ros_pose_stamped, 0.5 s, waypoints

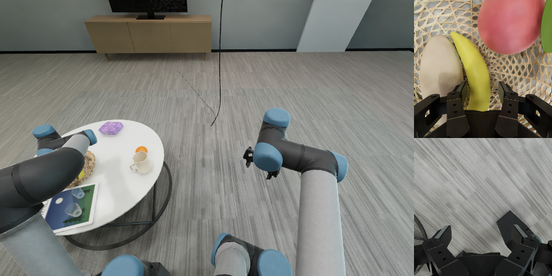R 323 -248 252, -1 -1 -100, -67 -74 1, 85. L 513 700 38, 0 0 -100, 86 -51 0, 46. Camera -90 -20 881, 70 -2 -72, -3 -100 0
right_pose: {position: {x: 0.3226, y: -0.2481, z: 0.2517}, orientation: {x: 0.933, y: -0.361, z: -0.003, w: 0.005}}
right_gripper: {position: 0.0850}
left_pose: {position: {x: 0.5127, y: 0.6997, z: 0.0378}, orientation: {x: -0.870, y: -0.493, z: -0.001, w: 0.000}}
left_gripper: {position: 0.0456}

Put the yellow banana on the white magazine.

right_pose: {position: {x: 0.3226, y: -0.2481, z: 0.2516}, orientation: {x: 0.933, y: -0.361, z: -0.003, w: 0.005}}
left_pose: {position: {x: 0.5157, y: 0.6960, z: 0.0298}, orientation: {x: -0.870, y: -0.493, z: 0.003, w: 0.001}}
left_gripper: {position: 0.0057}
